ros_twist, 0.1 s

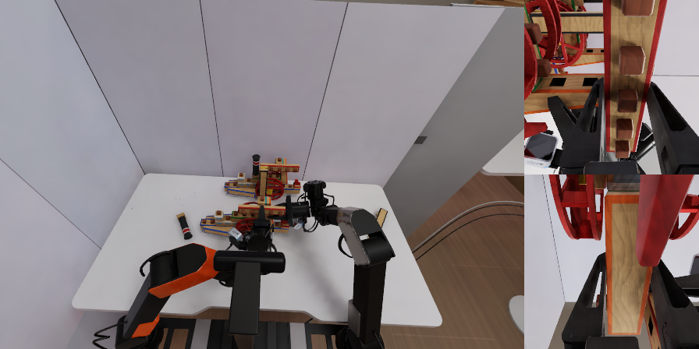R 360 -55 129, 0 97 -24, -100 0 1, 31. L 324 -22 192, 100 2 -1, 1 0 100, 31. Camera -100 -13 808, 70 -1 -72, 3 -100 4

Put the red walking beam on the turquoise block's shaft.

right_twist: {linear: {x: -0.011, y: 0.007, z: 0.005}, angular: {x: 0.04, y: 0.01, z: 0.06}}
right_gripper: {position: 0.000}
left_twist: {linear: {x: 0.029, y: 0.010, z: 0.000}, angular: {x: -0.04, y: -0.01, z: 0.08}}
left_gripper: {position: 0.000}
